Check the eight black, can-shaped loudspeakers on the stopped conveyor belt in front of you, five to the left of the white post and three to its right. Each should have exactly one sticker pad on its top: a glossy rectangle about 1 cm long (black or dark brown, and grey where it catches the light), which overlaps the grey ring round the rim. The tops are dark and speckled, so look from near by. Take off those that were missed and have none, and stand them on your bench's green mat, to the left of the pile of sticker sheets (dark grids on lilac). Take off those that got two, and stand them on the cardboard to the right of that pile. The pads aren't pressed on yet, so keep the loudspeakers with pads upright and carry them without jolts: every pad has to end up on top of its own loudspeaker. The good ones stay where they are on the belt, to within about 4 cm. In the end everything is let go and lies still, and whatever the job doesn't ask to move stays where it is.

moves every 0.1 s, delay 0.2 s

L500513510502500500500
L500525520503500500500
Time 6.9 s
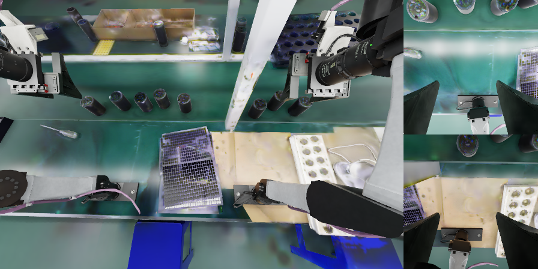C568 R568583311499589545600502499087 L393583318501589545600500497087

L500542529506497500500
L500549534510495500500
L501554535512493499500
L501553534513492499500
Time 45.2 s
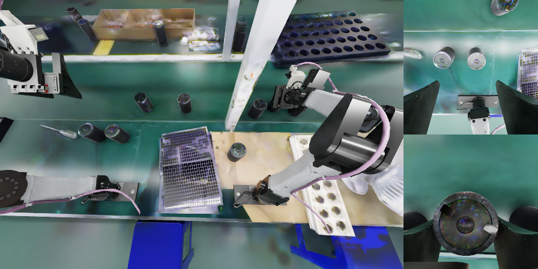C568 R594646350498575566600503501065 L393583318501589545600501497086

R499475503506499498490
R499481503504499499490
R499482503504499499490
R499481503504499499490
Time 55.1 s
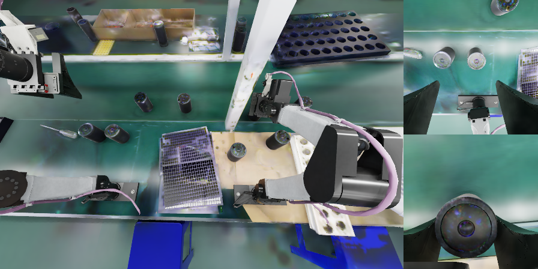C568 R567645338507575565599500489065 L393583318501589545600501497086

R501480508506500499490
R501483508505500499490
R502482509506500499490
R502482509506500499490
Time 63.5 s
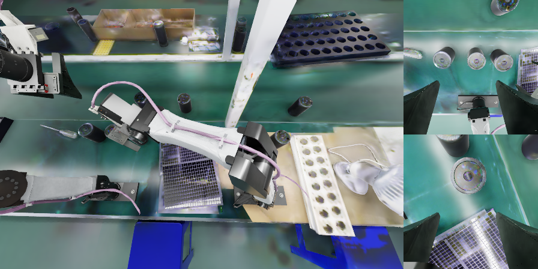C568 R436623300441576528542500591087 L393583318501589545600501497086

R501485499501500503500
R501488500
R501495500
hold
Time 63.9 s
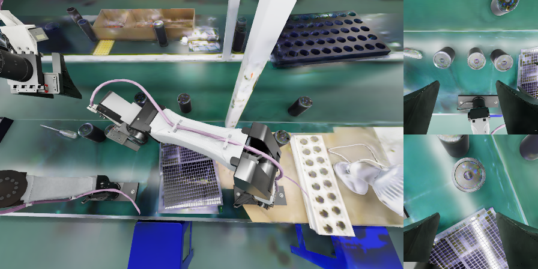C568 R437620299439574528542500591087 L393583318501589545600501497086

R500502500
R500502500
R500502501
hold
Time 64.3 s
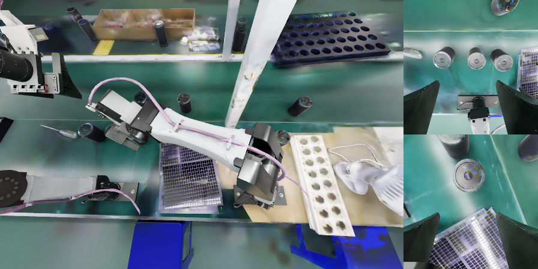C568 R437619299439574528542500591087 L393583318501589545600501497086

hold
hold
hold
hold
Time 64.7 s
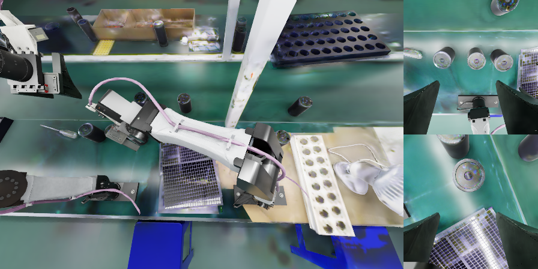C568 R437619299439574528542500591087 L393583318501589545600501497086

hold
hold
hold
hold
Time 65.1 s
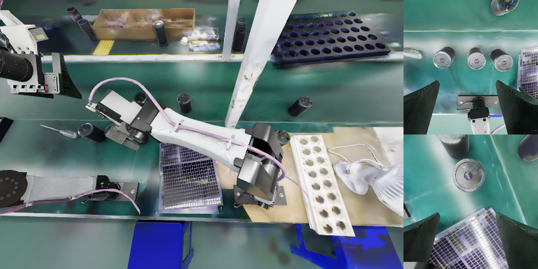C568 R437619299439574528542500591087 L393583318501589545600501497086

hold
hold
hold
hold
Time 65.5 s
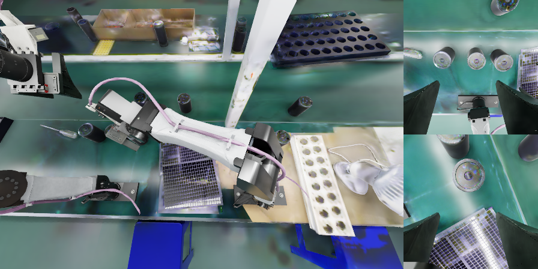C568 R437619299439574528542500591087 L393583318501589545600501497086

done
